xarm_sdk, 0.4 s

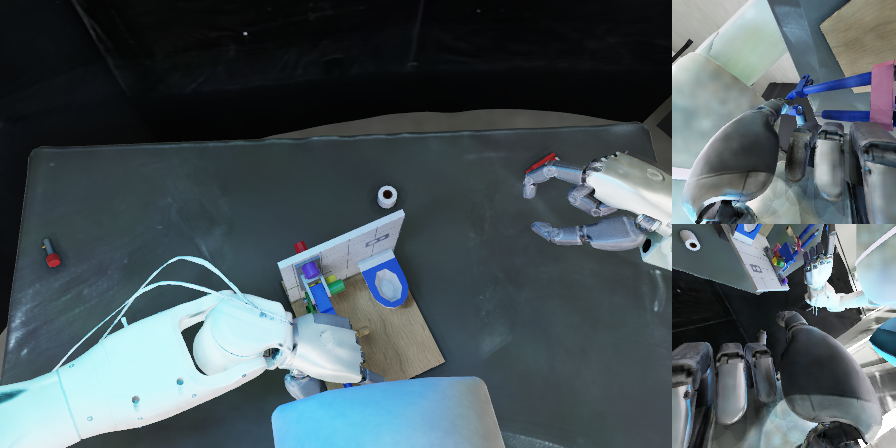R 424 -214 340, 3 78 -63, -97 -14 -21, 31, tips -43 -76 199, -39 -113 197, -20 -77 98, -1 -80 91, 17 -86 81. L 218 20 163, -45 -23 -86, 41 -91 4, 12, tips -41 87 192, -42 108 192, -20 75 101, 1 78 94, 18 84 83. Camera 176 51 1037, 33 -2 -94, -6 -100 0
right.set_servo_cartesian([424.2, -213.8, 340.2, -161.3, 48.4, -67.8])
right.set_gripper_position(279)
right.move_thumb(-43.0, -75.6, 198.8)
right.move_index(-39.0, -112.5, 197.4)
right.move_middle(-20.3, -77.1, 98.0)
right.move_ring(-0.7, -80.1, 91.2)
right.move_little(16.9, -86.3, 80.9)
left.set_servo_cartesian([217.9, 19.7, 162.6, 177.6, 30.1, 23.0])
left.set_gripper_position(112)
left.move_thumb(-41.4, 87.4, 191.7)
left.move_index(-41.6, 108.0, 192.4)
left.move_middle(-20.3, 75.3, 100.7)
left.move_ring(0.6, 77.6, 94.5)
left.move_little(18.3, 83.7, 82.6)

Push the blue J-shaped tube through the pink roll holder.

right.set_servo_cartesian([424.2, -213.8, 340.2, -161.5, 48.4, -68.0])
right.set_gripper_position(298)
right.move_thumb(-42.8, -75.9, 198.7)
right.move_index(-38.8, -112.0, 197.2)
right.move_middle(-20.3, -76.9, 98.2)
right.move_ring(-0.6, -80.0, 91.3)
left.set_servo_cartesian([221.4, 16.4, 160.9, 177.6, 30.1, 23.1])
left.set_gripper_position(0)
left.move_ring(0.5, 77.7, 94.3)
